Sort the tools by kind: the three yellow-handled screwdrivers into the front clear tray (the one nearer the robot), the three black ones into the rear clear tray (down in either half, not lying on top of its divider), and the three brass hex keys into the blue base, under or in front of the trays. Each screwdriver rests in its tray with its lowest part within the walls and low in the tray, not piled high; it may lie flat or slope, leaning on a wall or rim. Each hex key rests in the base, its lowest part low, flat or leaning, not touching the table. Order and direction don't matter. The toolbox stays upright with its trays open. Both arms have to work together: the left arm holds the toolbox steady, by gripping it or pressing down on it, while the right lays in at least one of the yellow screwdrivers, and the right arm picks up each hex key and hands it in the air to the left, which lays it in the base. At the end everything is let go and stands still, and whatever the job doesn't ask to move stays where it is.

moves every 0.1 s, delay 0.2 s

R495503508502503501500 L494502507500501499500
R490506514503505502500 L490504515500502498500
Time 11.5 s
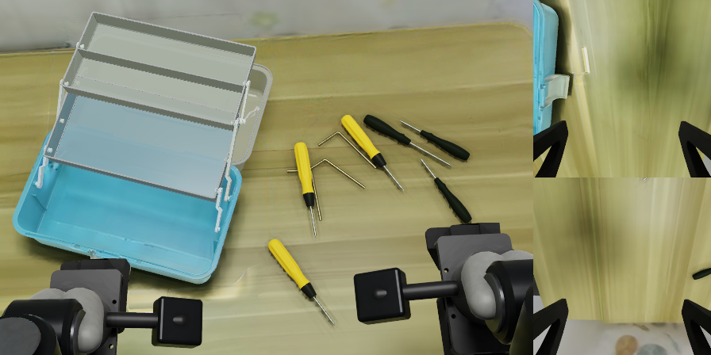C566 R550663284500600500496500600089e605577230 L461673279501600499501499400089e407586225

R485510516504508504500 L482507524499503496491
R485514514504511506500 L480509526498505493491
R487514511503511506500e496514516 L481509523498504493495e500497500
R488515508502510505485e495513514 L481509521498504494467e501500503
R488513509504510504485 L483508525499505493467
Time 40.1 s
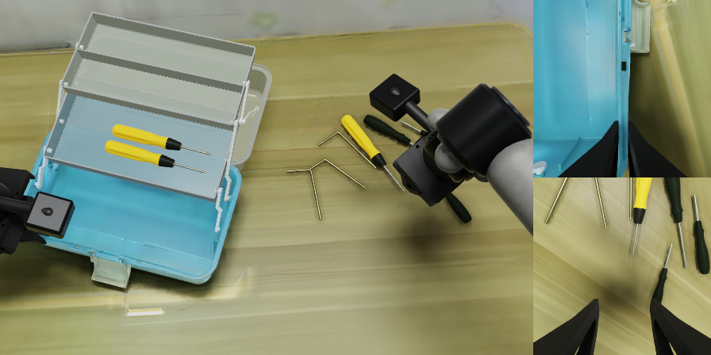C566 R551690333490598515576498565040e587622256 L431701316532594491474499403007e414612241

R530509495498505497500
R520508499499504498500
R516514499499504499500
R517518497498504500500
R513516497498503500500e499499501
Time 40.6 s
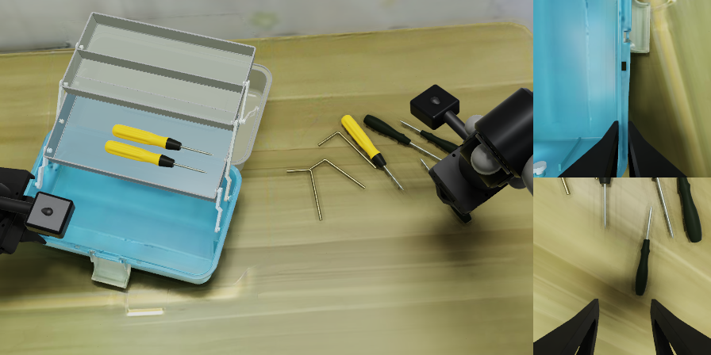C566 R563695331494599511581499558040e590621255 L431701316532594491474499403007e414612241

R509511499499503500500e499496503
R503509500
R497506503
R496507501
R498507500499499500500
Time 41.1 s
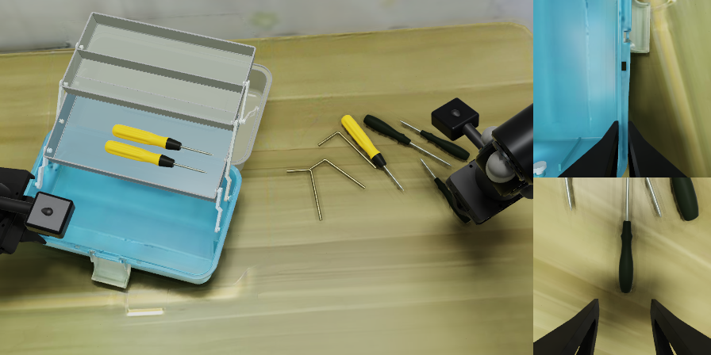C566 R571703330496600508585499552040e589621255 L431701316532594491474499403007e414612241

R499507500
R498506499
R496503502501500500500
R497505500
R498505500e498497503
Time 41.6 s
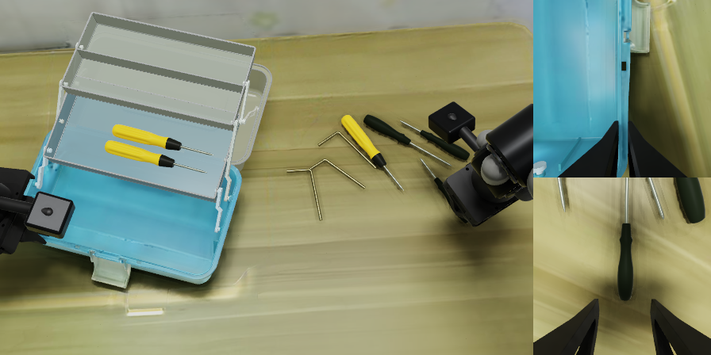C566 R571706330496600508585499552040e588622255 L431701316532594491474499403007e414612241

R499503499e499495503
hold
R498496503
R498497502
R498498501
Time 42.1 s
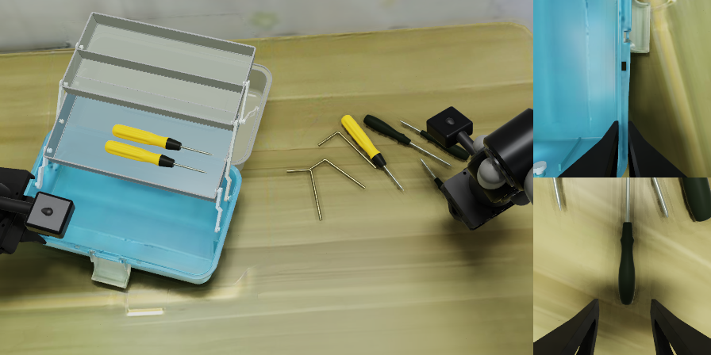C566 R571709330497600508586499551040e587622256 L431701316532594491474499403007e414612241

R498498501
hold
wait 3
R499507504500500500491
R498512507500500500491
R497511505499500501495
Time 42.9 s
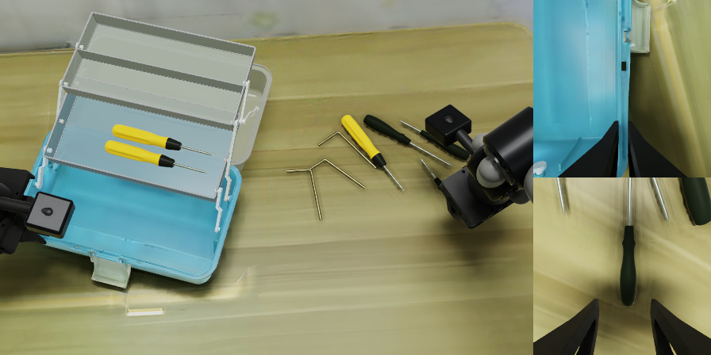C566 R570708330496600508586499552040e587622256 L431701316532594491474499403007e414612241

R495509501
R498508501
R500509500
R499509499
R499508499
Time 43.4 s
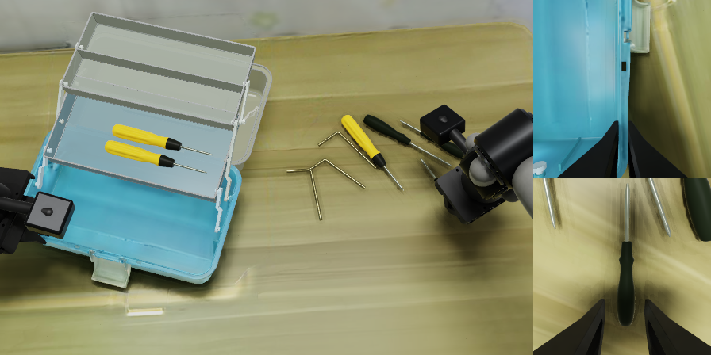C566 R569712332496600509585499552031e583623258 L431701316532594491474499403007e414612241

R499509498
R499509497
R499508497
R499506498499500500469
R500504499499500500469
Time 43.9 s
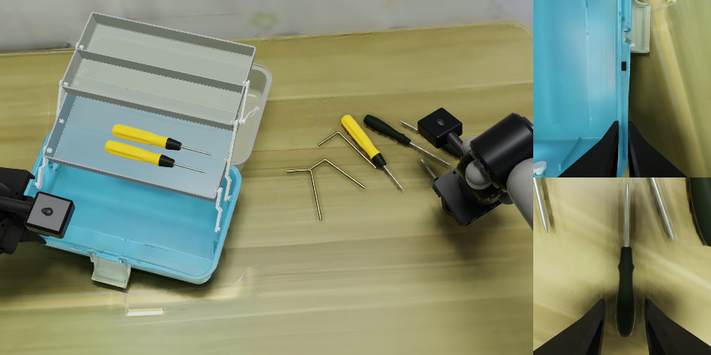C566 R569715333496600509585499552031e582624259 L431701316532594491474499403007e414612241

R499502500499500500483
R500502499500500501487
R499502499500500501487
R500503498499500500487
R500503497
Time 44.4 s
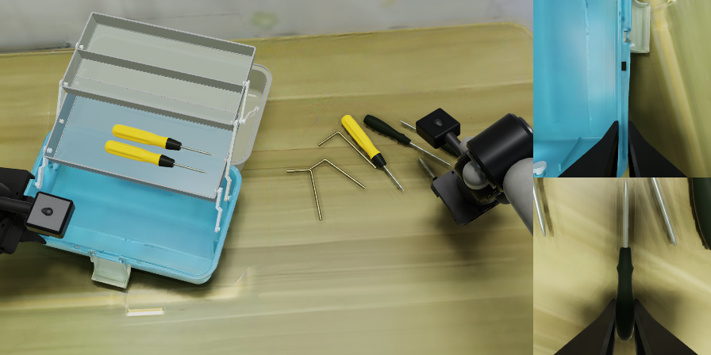C566 R569716333496600509585499552013e581624259 L431701316532594491474499403007e414612241

R500502498
R500502498
R500502498
R500502498
R500502498
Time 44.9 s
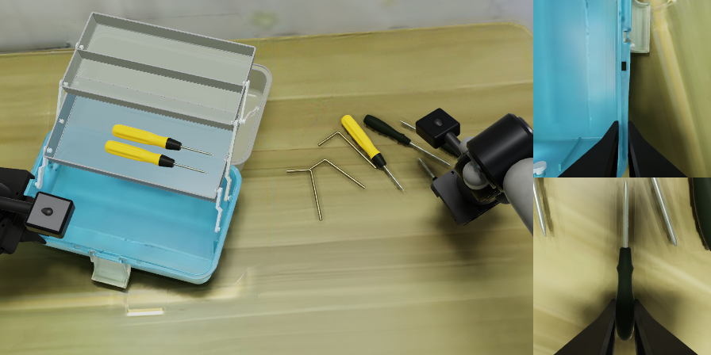C566 R569716333496600509585499553013e581624259 L431701316532594491474499403007e414612241

R500492498
R499483499
R488469504503496498490
R479459510507492496490
R471462514509491496490
R471471513507492496490
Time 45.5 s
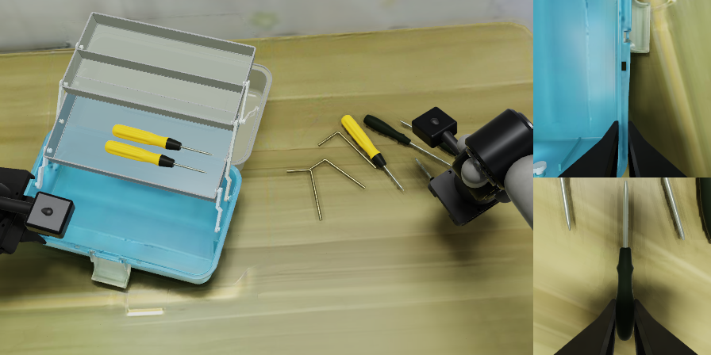C566 R566710332496600509584498555013e583623258 L431701316532594491474499403007e414612241

R472479509505492495490
R478485507504494497490
R475482512506494497490
R474481513506493495490
R466480513507491495490e485490512
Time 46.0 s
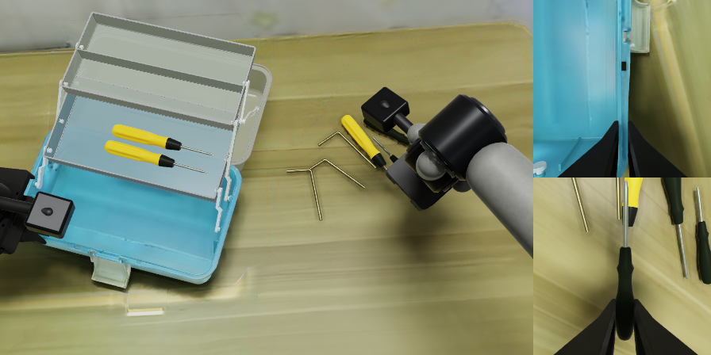C566 R552700336499598518576489564013e582621260 L431701316532594491474499403007e414612241

R472483511505494498490
R476482512505495497490
R474482514506494496490
R467481514507492494490
R476485510505494496490
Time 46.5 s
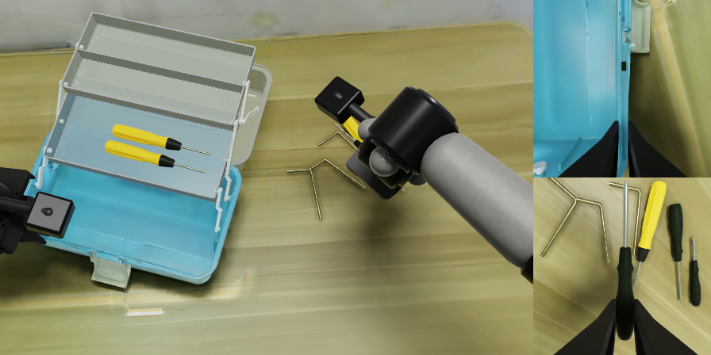C566 R539694339502597525568480570013e576619263 L431701316532594491474499403007e414612241

R479485509505495496490
R478483511505495494490
R468481513506493494490e476484513
R473483510505494497490e483484510
R476482512505494497490
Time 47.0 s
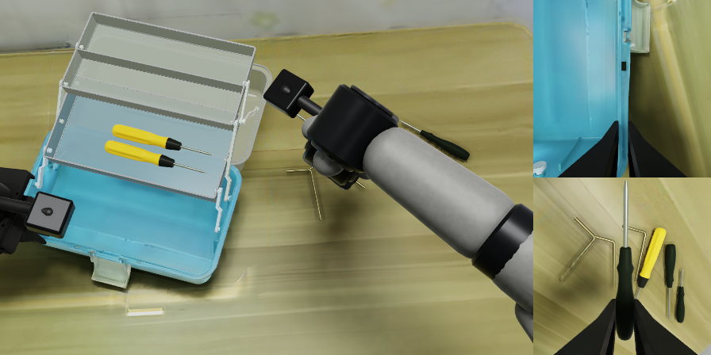C566 R526689343506595532559471575013e568617267 L431701316532594491474499403007e414612241

R476482513506494494490
R465481513507492494490
R471483509505494497490
R476484509504495497490
R476484511505494494490
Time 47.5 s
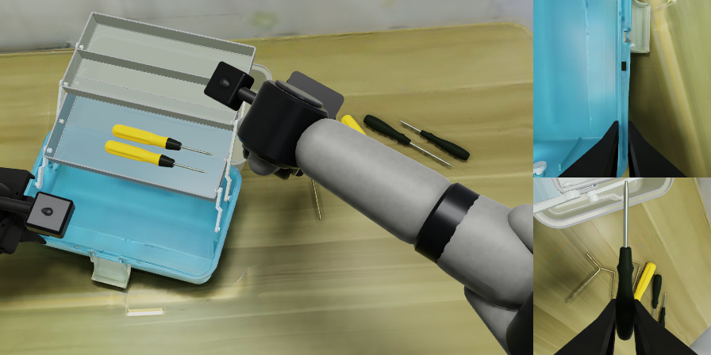C566 R512682346508591540548461579013e557612271 L431701316532594491474499403007e414612241

R467482512506493494490
R469483509504494497490
R472485510504494497490e472483502
R472487513505494494490
R464485514506493494490
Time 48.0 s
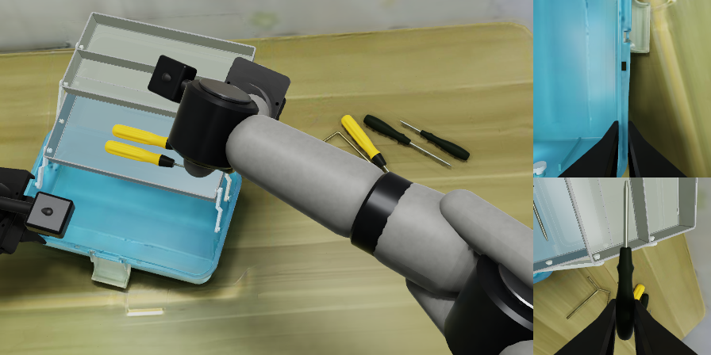C566 R500677350511588546539454580013e545607272 L431701316532594491474499403007e414612241

R466485509505493497490
R473496508504494497490
R484507512504495495490
R483510510503495495490
R477508505502495497490
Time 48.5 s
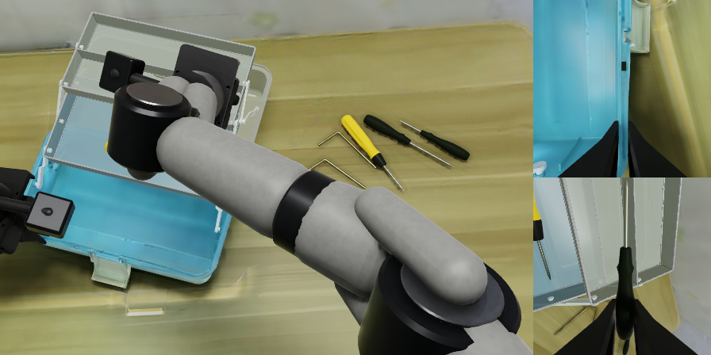C566 R489675355514584553528445579013e529603270 L431701316532594491474499403007e414612241

R480502503502496499490
R489505501
R495508502
R501509502
R498507500e504511502
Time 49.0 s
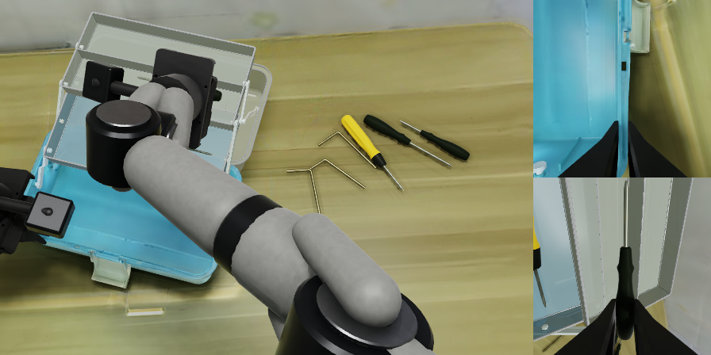C566 R483679358515581557521442578013e517603267 L431701316532594491474499403007e414612241

R496504501e506511502
R497503502
R504504503
R501505501
R497503501
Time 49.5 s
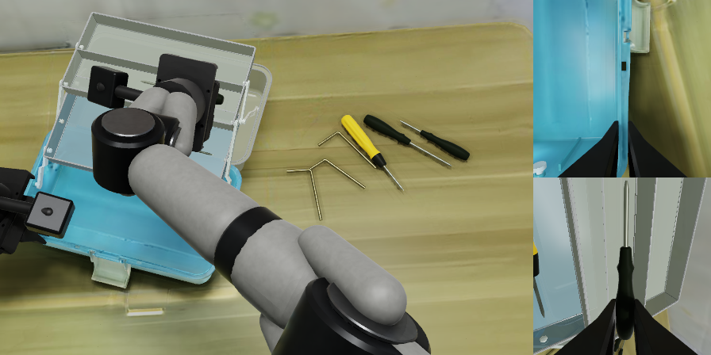C566 R483682358515581556521442578013e517607267 L431701316532594491474499403007e414612241

R497500501500500501514e504507501
R498499501500500501510e504505501
R498497502501500501508
R503497503
R502497503
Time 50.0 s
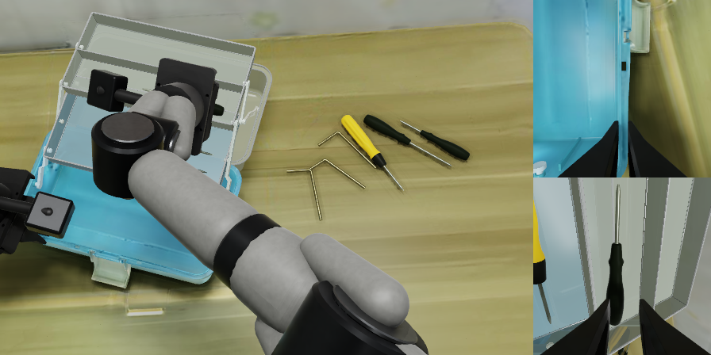C566 R482684358514582555522443579023e517609267 L431701316532594491474499403007e414612241

R501496502
R499497501
R501498501
R501498501
R501498501
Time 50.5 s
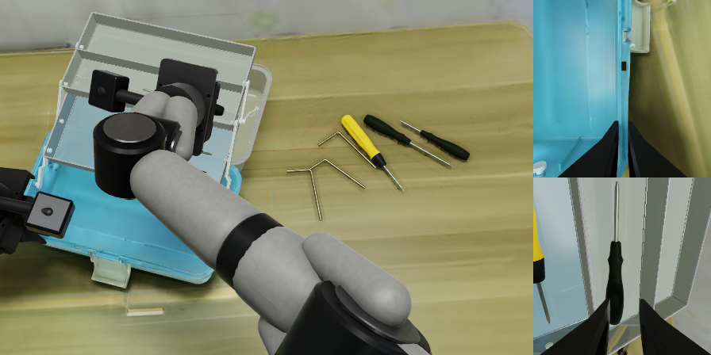C566 R482684358514582556522443579023e518610267 L431701316532594491474499403007e414612241

hold
hold
hold
hold
R499491498
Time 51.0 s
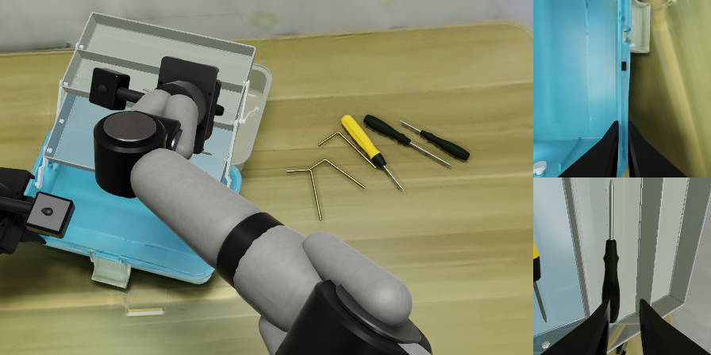C566 R483684358514582556522442579023e518609267 L431701316532594491474499403007e414612241

R499481496
R512470496501500502500
R526467494500500505500
R545484496500501505506
R553500500500503504506
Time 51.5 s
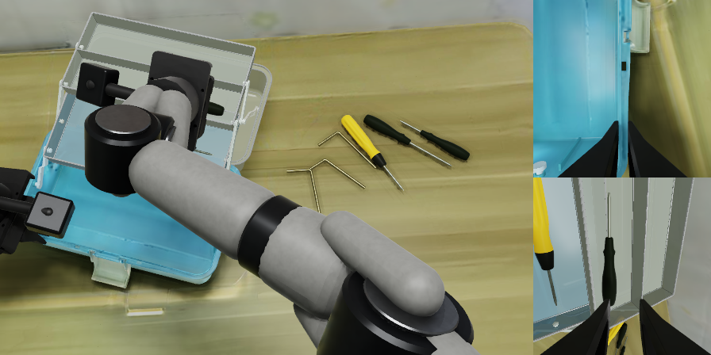C566 R481675354509583556523444580023e527608269 L431701316532594491474499403007e414612241

R550512496498502505500
R529510496498501504500
R526509498500501505506
R525510497500500507506
R536515496499500507500
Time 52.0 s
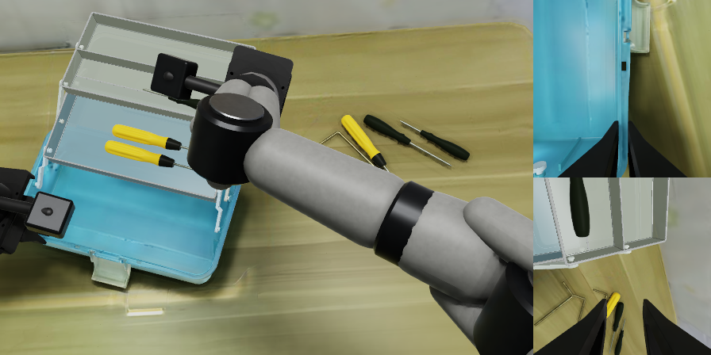C566 R501674354506583555528446579028e552609272 L431701316532594491474499403007e414612241

R530513499499501504500
R527511498499501505500
R522509497499499508500
R533512497499500508500
R530513498499502504500
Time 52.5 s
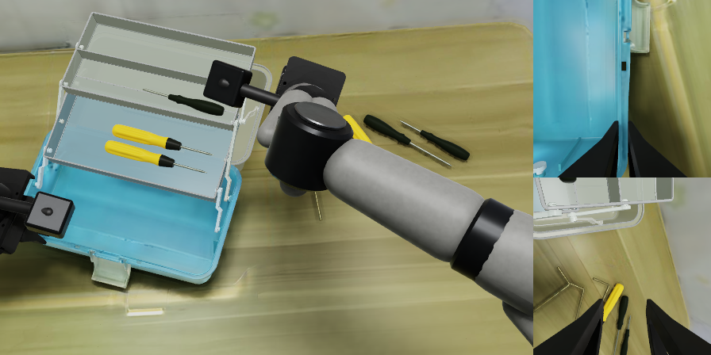C566 R513678353496584555532449580033e567613268 L431701316532594491474499403007e414612241

R526513496499501505500
R522510497499499508500
R534512497499500508500
R530512497498501504500
R525513495498500505500
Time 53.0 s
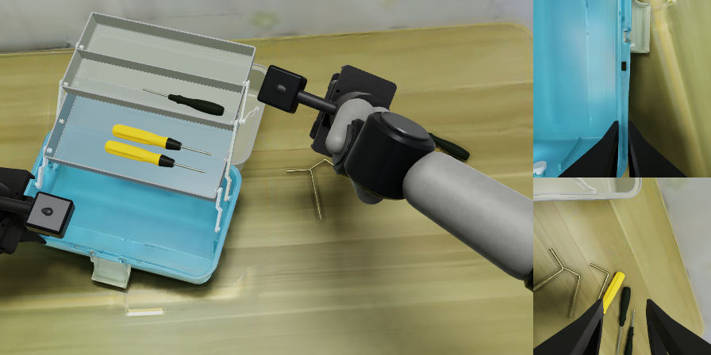C566 R527682353488583554537453580033e580614262 L431701316532594491474499403007e414612241

R521511496499499508500
R535514495498500507500
R528513495498501504500
R524512496498501505500
R526512497499500507500
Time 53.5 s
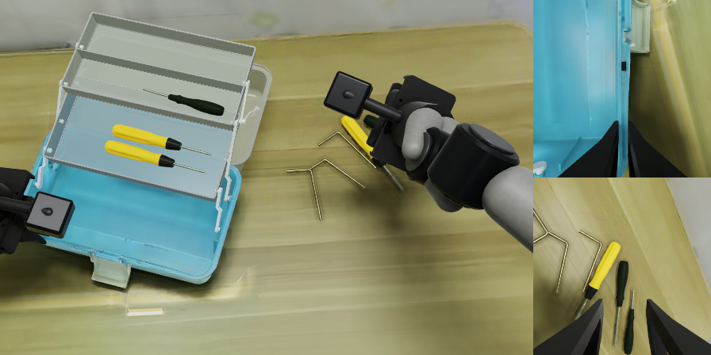C566 R542687351482583553541458581033e589614256 L431701316532594491474499403007e414612241

R538515496498500507500
R532515495498501504500
R527513495498501505500
R526512496499500507500
R537515496498501507500
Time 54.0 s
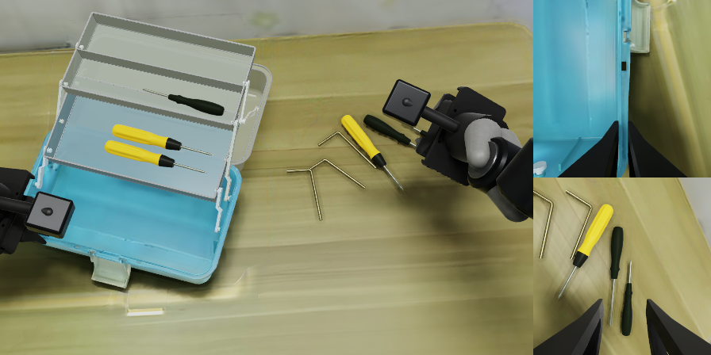C566 R555692350474582551545463581033e595614251 L431701316532594491474499403007e414612241

R532514495498501504500
R523514496498500504500
R518514499499499506500
R521515500499500505500
R517516497498500504500
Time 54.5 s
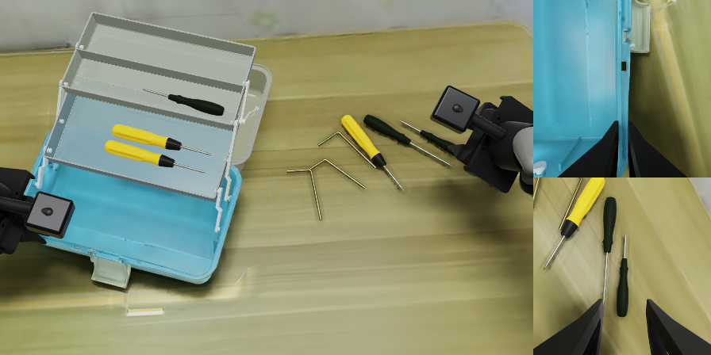C566 R568696350467580550548469582033e598616248 L431701316532594491474499403007e414612241

R508512498499499504500
R502510502
R499511503
R495511502
R494509502
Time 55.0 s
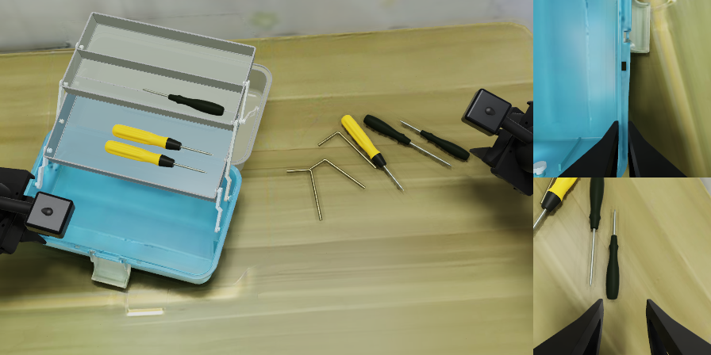C566 R575701351464579549550472582033e597619248 L431701316532594491474499403007e414612241

R497508502
R498508502499500502500
R497508501
R497508501
R497506500
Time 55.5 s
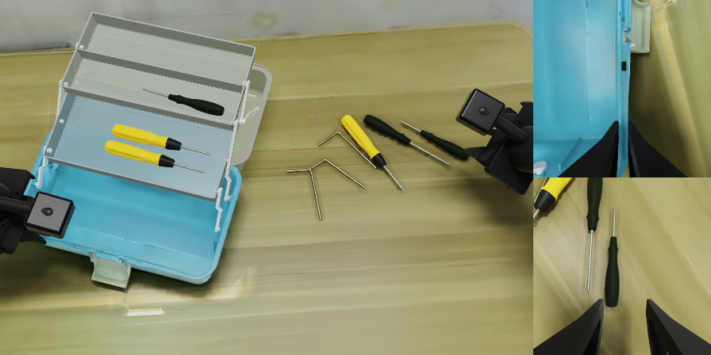C566 R574704352463579549551473582033e594621250 L431701316532594491474499403007e414612241

R498505500
R498503499
R499503499
R498503498
R498503498
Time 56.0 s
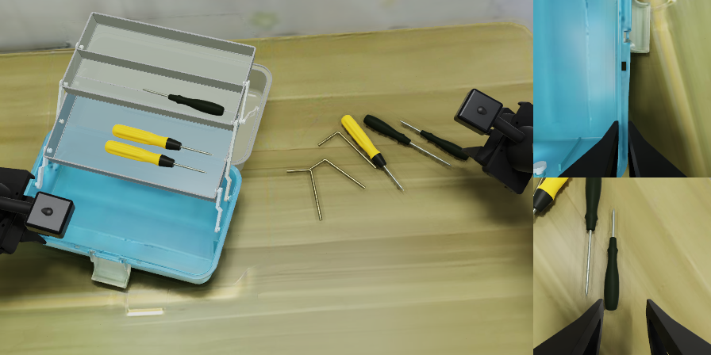C566 R574705353463579549551473582033e593623250 L431701316532594491474499403007e414612241

R499503499
hold
hold
hold
hold
R497504500499500500493
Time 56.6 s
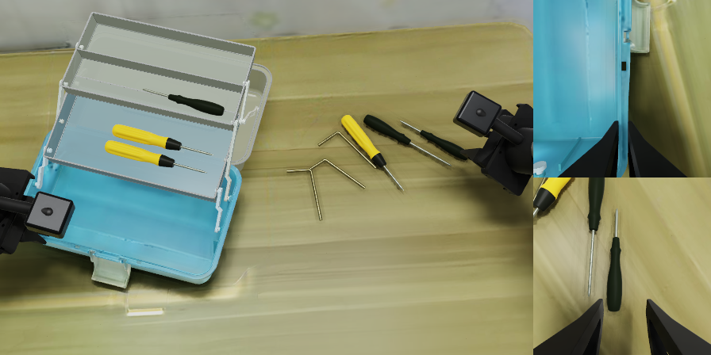C566 R574706353462579548551474582033e593623250 L431701316532594491474499403007e414612241

R493508500498500500493
R491513501494501499500
R492513502492503498500
R494510504492503498500
R495501507496502499500
R498500507
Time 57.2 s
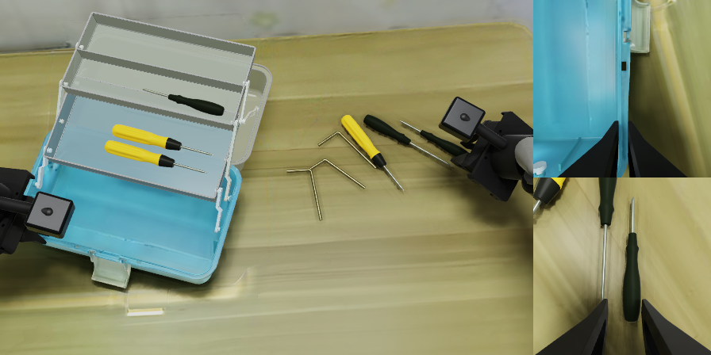C566 R571712352464583542552480583026e589625253 L431701316532594491474499403007e414612241

R500502505
R500503504
R497502504
R496502504
R497502504
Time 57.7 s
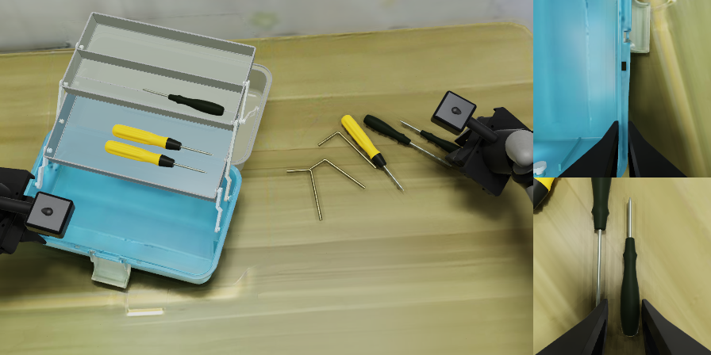C566 R570714353466585540553482583026e585626256 L431701316532594491474499403007e414612241

R499501503499500500474
R499500503500500500474
R498500502500499500487
R499499502500499500487
R500499501500500499487
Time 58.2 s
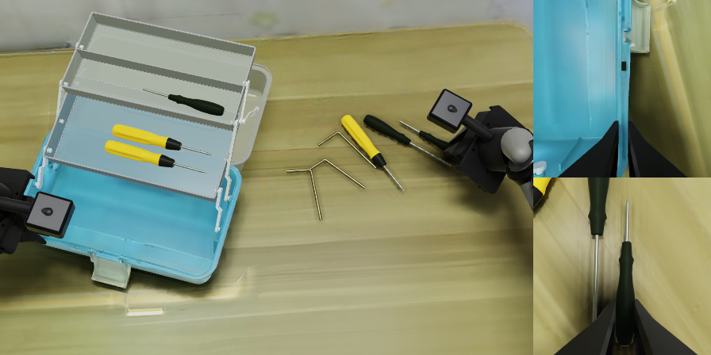C566 R569715355466585540553483583013e582627257 L431701316532594491474499403007e414612241

hold
hold
hold
R500491500
R500481500
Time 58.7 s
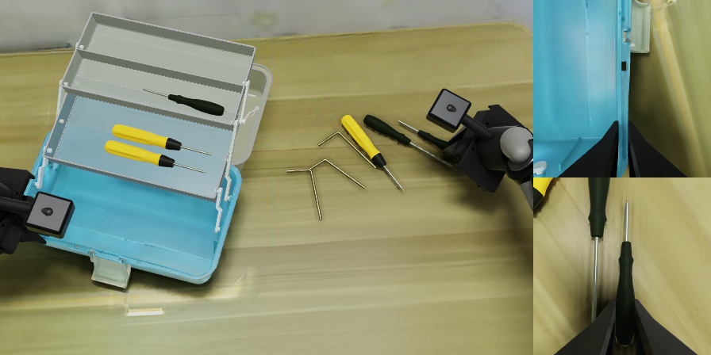C566 R569715355465585540552482583013e582626258 L431701316532594491474499403007e414612241

R495465504502499499490
R493453508504498498490
R477452512505496497490
R467457513505496497490
R463469511504496498490
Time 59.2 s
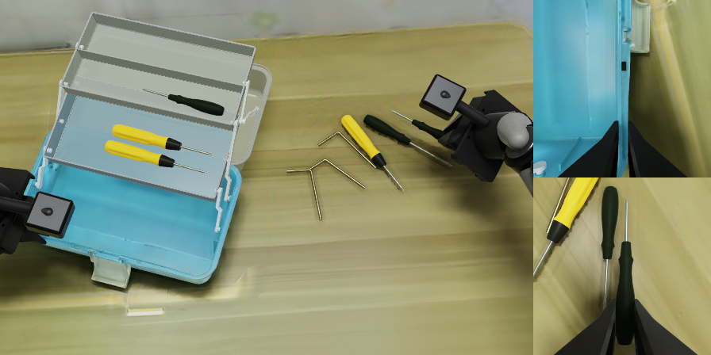C566 R564703355466585540550481584013e587621256 L431701316532594491474499403007e414612241

R464476510503497498490
R467481509502497498490
R476486507502497499490
R475486508503497499490
R472488508503498498490
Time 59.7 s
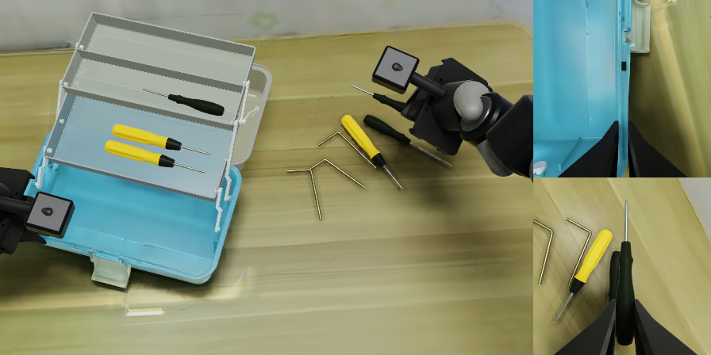C566 R548691358467585541544475586013e586616258 L431701316532594491474499403007e414612241

R463485510503497498490
R470486508503497500490
R473486508503497499490
R474487508503497498490
R464485510503497498490
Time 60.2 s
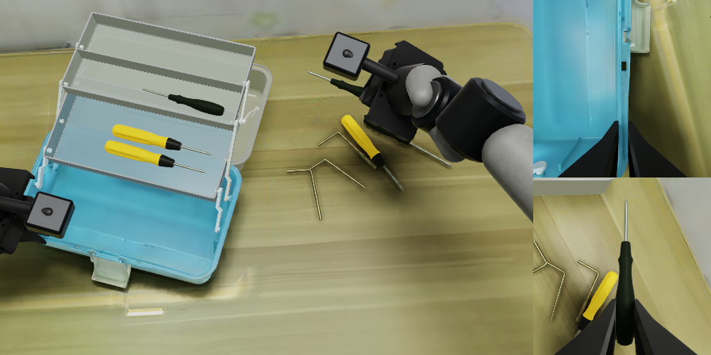C566 R535686361467584543540472587013e581615262 L431701316532594491474499403007e414612241

R474488508502498499490
R478489507502498498490
R477490508502498497490
R468487510503497498490
R472488506502497500490
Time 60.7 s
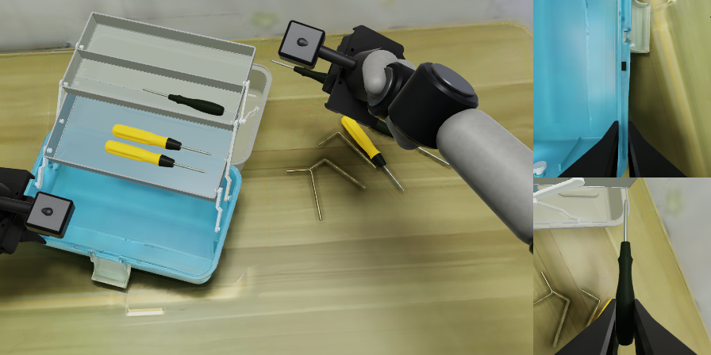C566 R523682363467583544536468588013e575615265 L431701316532594491474499403007e414612241

R475489506502498499490
R476491508502499497490
R466488509502497497490
R471488505502497499490
R474491506502497499490
